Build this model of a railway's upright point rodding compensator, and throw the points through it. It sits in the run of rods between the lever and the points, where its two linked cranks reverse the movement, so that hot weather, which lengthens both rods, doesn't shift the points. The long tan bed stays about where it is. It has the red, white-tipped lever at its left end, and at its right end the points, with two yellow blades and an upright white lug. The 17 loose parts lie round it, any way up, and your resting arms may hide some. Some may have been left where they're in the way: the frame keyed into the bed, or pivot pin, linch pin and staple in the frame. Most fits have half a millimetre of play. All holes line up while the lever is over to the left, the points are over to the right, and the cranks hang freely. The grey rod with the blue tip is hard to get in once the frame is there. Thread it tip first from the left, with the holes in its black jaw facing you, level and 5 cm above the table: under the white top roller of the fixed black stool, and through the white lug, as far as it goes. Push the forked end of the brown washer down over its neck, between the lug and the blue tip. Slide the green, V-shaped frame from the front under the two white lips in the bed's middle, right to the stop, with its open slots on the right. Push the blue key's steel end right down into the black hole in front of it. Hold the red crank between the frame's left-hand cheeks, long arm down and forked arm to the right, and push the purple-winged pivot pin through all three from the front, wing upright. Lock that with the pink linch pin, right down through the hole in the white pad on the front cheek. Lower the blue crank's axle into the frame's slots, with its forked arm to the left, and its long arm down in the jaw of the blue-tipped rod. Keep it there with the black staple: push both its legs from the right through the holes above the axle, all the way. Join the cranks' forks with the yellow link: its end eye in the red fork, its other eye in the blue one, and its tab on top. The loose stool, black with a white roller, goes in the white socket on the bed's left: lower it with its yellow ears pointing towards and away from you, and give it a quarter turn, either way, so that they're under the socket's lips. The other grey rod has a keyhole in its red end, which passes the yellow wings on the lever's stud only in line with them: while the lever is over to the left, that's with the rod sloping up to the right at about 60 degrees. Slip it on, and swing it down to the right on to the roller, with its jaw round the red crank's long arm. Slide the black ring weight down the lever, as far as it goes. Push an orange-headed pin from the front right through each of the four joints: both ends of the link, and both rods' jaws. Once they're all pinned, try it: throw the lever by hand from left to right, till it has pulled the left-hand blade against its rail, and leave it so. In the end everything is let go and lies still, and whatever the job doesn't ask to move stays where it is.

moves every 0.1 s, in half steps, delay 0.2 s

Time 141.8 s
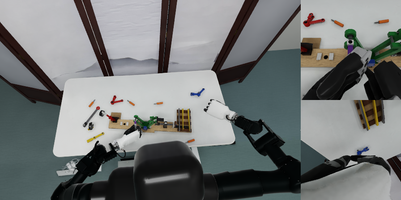C562 R580728354496594533411482542000e622667264 L475757339509572569599498489018e400732251

L502502516
L502500510
Le511508500
Le509508497
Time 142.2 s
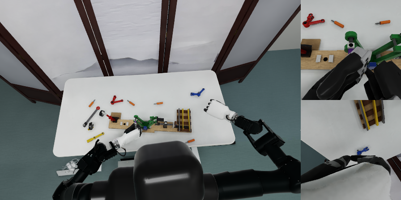C562 R580728354496594533411482542000e622667264 L475758341509572569599498490018e401733252

hold
hold
hold
L498502501498502501485
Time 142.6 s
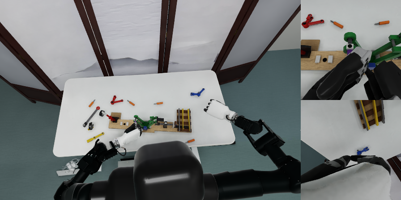C562 R580728354496594533411482542000e622667264 L476758342509572569599498489018e402734252

L498502501500502500485
hold
hold
hold
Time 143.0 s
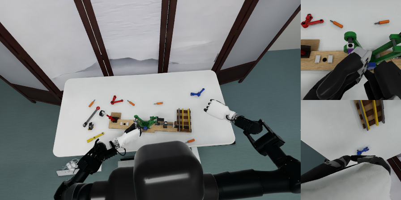C562 R580728354496594533411482542000e622667264 L476758342509572569599498488009e402733252

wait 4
L501500496
L500500494
L501500491
L500500489
L499500492
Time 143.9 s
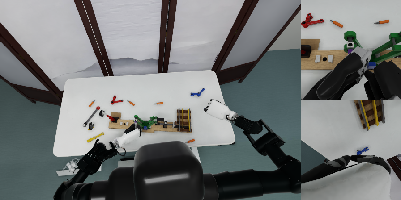C562 R580728354496594533411482542000e622667264 L476758341510572569599498488009e402733252

hold
hold
hold
L501500491
